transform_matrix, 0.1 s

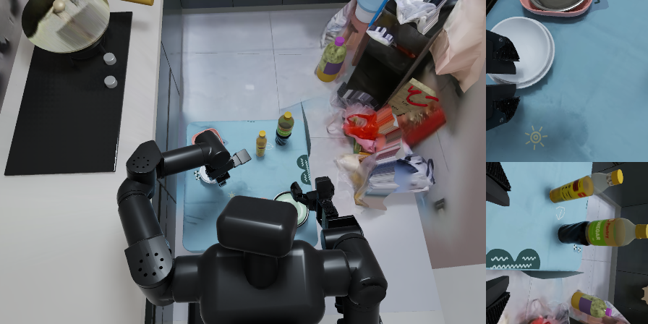R 370 -223 152, 79 13 -59, 16 -99 -1, 82. L 416 132 70, 17 10 -98, -85 -49 -20, 12. Camera -28 36 1380, 36 -1 -93, -4 -100 0
right matrix: 0.587 0.159 0.794 0.370 0.088 -0.987 0.132 -0.223 0.805 -0.008 -0.593 0.152; gripper: 0.082
left matrix: 0.500 -0.849 0.169 0.416 -0.866 -0.490 0.100 0.132 -0.002 -0.197 -0.980 0.070; gripper: 0.012

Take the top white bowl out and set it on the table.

left matrix: 0.502 -0.850 0.161 0.424 -0.865 -0.493 0.091 0.134 0.002 -0.185 -0.983 0.081; gripper: 0.013
